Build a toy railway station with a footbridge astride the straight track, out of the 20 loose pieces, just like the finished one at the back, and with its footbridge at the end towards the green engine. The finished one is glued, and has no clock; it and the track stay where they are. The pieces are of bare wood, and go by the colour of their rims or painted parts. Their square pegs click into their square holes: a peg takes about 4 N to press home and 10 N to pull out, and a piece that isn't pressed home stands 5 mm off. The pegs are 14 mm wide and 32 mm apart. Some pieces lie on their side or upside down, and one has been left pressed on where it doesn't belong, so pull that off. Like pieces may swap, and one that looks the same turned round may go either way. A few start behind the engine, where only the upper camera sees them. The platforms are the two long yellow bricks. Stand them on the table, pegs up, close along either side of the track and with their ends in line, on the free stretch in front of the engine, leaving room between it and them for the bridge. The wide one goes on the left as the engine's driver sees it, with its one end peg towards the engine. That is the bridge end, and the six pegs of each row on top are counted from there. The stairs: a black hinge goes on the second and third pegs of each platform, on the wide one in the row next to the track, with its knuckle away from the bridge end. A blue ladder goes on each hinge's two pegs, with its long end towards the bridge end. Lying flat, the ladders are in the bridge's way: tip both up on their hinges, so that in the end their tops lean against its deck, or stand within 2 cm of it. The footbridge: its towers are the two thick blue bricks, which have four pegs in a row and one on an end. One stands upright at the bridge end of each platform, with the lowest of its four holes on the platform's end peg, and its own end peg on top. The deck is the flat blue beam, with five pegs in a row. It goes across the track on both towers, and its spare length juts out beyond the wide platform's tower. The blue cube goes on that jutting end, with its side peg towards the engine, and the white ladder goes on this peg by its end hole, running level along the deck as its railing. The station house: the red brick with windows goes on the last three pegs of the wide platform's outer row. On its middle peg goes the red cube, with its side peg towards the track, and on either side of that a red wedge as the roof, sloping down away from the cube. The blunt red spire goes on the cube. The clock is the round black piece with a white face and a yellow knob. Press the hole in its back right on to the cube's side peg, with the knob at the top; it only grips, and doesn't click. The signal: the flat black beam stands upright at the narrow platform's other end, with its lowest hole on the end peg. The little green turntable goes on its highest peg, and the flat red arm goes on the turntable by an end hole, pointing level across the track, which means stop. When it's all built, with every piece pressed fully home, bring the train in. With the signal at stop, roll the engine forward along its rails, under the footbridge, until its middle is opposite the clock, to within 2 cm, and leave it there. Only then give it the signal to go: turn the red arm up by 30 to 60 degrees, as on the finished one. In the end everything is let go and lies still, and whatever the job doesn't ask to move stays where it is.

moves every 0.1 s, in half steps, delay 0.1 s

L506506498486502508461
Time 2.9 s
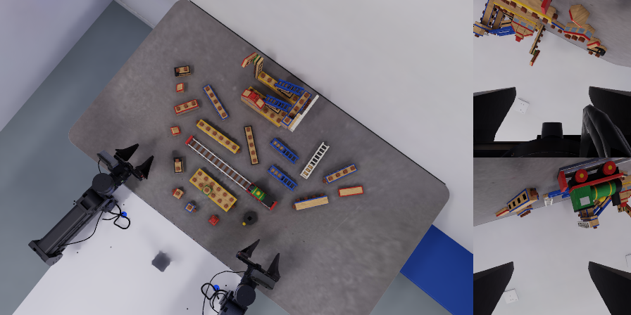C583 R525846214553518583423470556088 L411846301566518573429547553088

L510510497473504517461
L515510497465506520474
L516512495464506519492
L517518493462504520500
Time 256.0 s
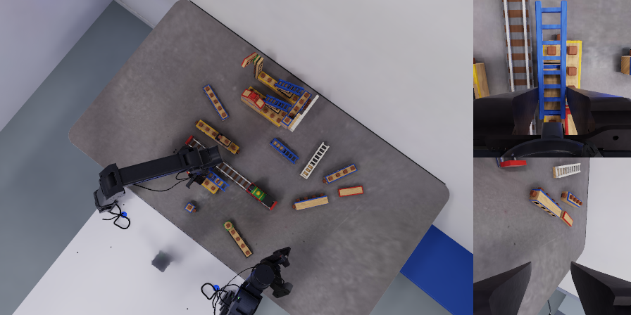C583 R540838211562560550546420539046 L467861278514598487440497420031

L500496500
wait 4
L500500500
hold
L500502500
L500506500
L500508500
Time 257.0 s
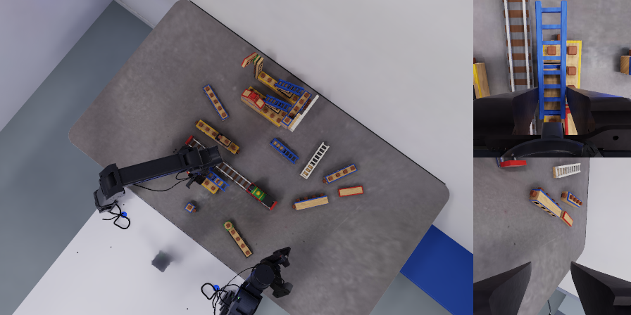C583 R540838211562560550546420539046 L467861278514598487440497420031

L500508500
L500510500
L497512500
L498510501
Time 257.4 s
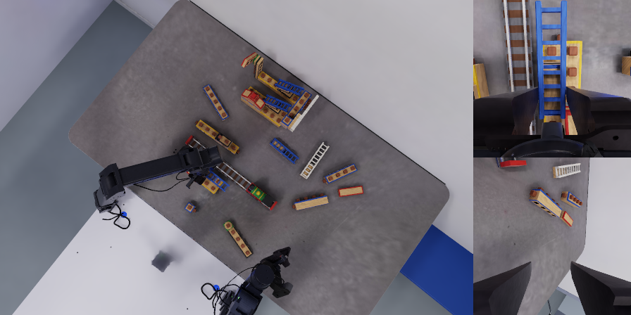C583 R540838211562560550546420539046 L467862278514598486440498420031

L498504501
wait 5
L493514500499500506490
L487528499499500508490
L482534499497500510490
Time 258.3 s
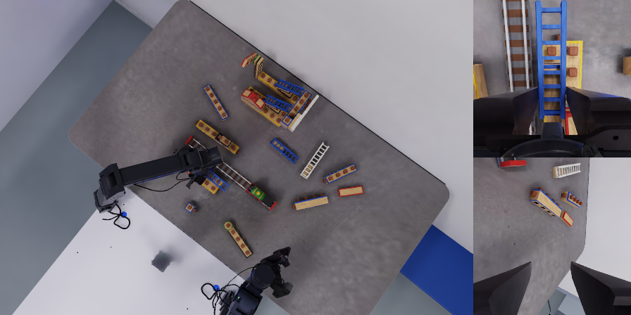C583 R540838211562560550546420539046 L467863278514598486440498420031

L477538499497500512490
L474534499498500511490
L473532497501500512490
L474532499503500515490
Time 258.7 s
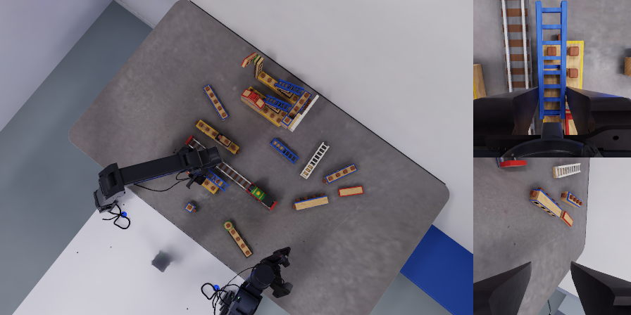C583 R540838211562560550546420539046 L467864278516598486440498420031

L477530499504500519490
L477530499502500520490
L478530501500500520490
L484520499498502511490
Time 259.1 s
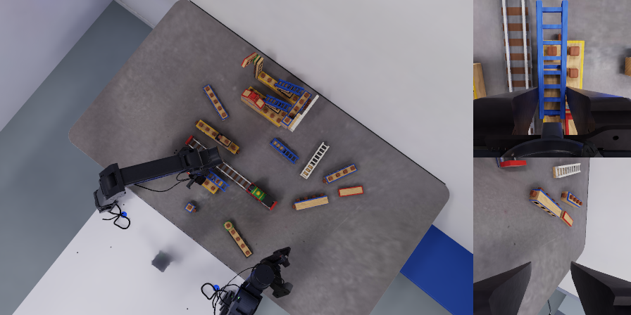C583 R540838211562560550546420539046 L467864278514598487441498420031

L490512500500502503490
L497506500500502500490
L503500500499502498490
hold
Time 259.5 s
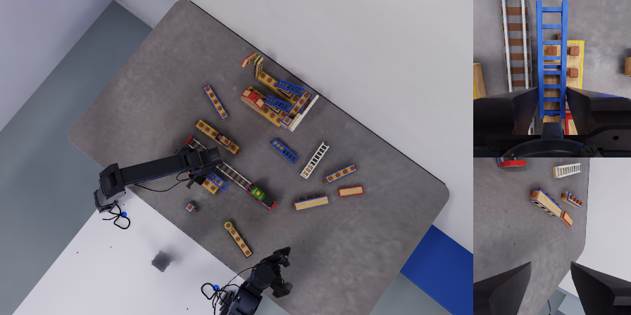C583 R540838211562560550546420539046 L467864278514598487441498420031

hold
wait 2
L502502499500502500515
L502502499500502500515
L500502500500500500513
